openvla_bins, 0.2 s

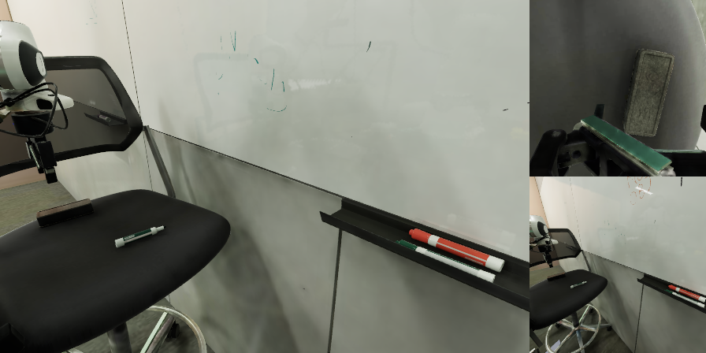R -543 3 769, -1 93 36, -70 -26 66, 89. Camera 301, 0 -93 -37

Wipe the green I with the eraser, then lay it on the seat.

127 132 131 128 128 128 255
